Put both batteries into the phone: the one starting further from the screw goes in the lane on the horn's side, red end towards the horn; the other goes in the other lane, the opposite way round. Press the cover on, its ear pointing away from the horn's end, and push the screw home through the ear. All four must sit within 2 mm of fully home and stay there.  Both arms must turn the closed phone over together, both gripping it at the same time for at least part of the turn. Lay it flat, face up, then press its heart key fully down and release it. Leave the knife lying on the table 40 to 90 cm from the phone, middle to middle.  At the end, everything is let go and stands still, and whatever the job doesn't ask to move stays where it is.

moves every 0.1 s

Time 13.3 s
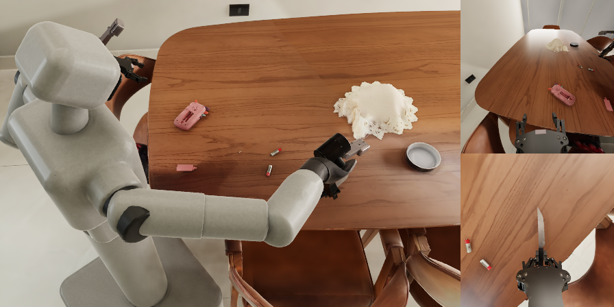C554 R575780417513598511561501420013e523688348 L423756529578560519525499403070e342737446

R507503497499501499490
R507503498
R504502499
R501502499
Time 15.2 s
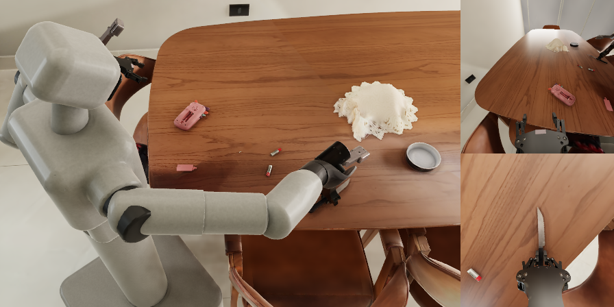C554 R577788416514598511560500420013e523690352 L423756529578560519525499403070e342737446

R501505500
R500506499
R500505500
R500504500
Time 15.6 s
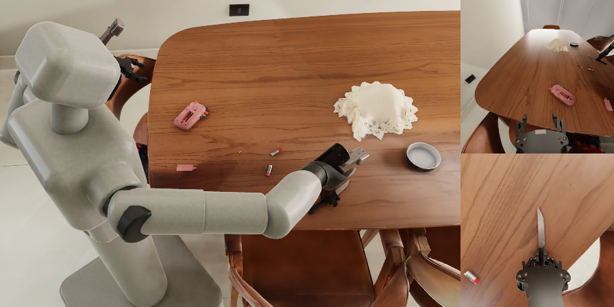C554 R577789416514598511560500420013e523691353 L423756529578560519525499403070e342737446

R500504500
R500504500
R500500500
R500500500
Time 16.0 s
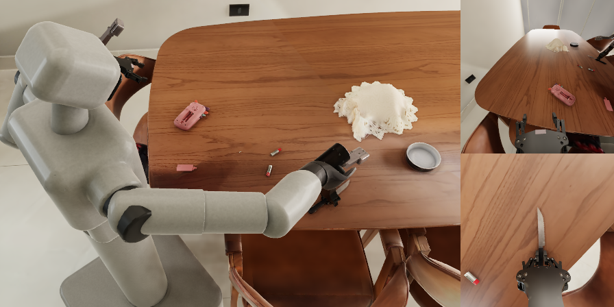C554 R577790416514598511560500420013e523691353 L423756529578560519525499403070e342737446

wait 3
R500500500500500500540
R500500500500500500540
R500490500500500500540
R500481498500500500531
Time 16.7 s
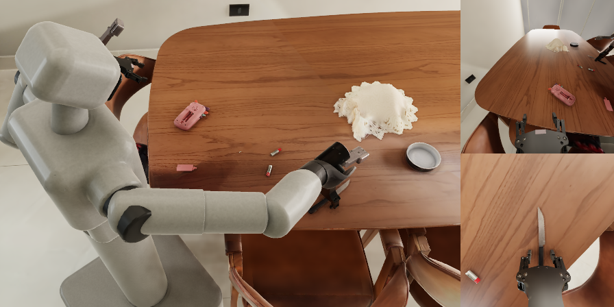C554 R577788416514598510560500420057e523690353 L423756529578560519525499403070e342737446

R501466500501500500518
R502458501501500500509
R503461502
R503468503
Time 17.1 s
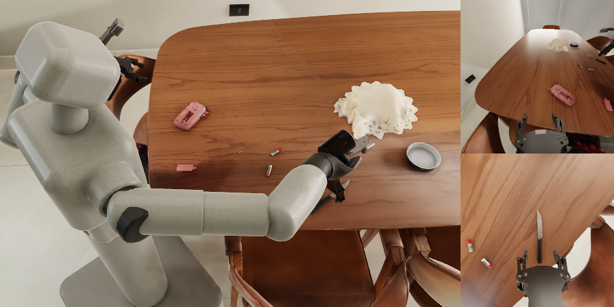C554 R577774416514599510560500420069e524684349 L423756529578560519525499403070e342737446

R501482502
R501492502
hold
hold
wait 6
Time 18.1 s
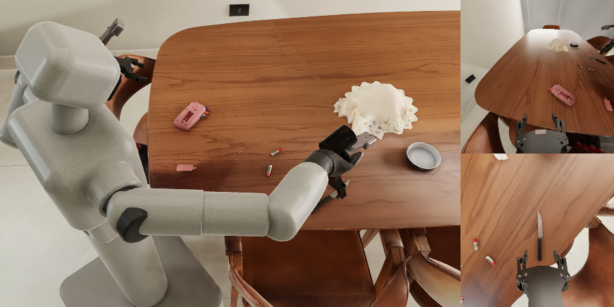C554 R577771416514598511560500420069e524682348 L423756529578560519525499403070e342737446

L503499500e501500501
L510496500501501498500e502501503
L521491499502503495500e504502506
L532486497503504493500e507502509
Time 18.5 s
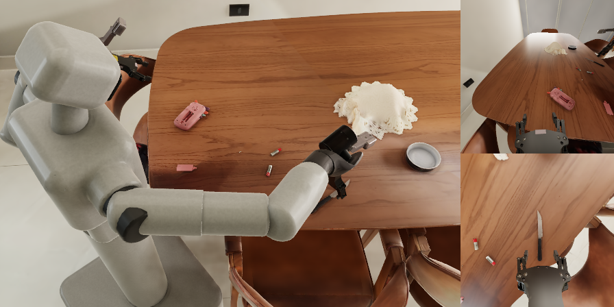C554 R577771416514598511560500420069e524682348 L428754529581556519523499403070e343737447

L542482496503505491500e509503513
L551476493503506489500e512503516
L557470491503507488500e514503519
L561465486503507487500e516503521
